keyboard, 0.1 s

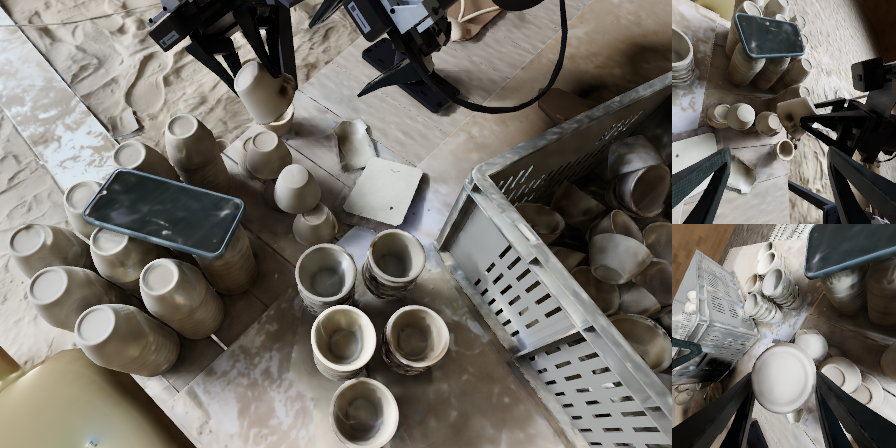R -96 369 384, 41 60 -69, -81 58 2, 54. L 12 316 361, -74 65 -16, -61 -56 56, 83. Camera 574, 0 89 45, 100 0 0

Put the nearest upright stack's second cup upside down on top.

R> d2 s5 j4 x4 L> d5 r3 s4 k2 e1 l3
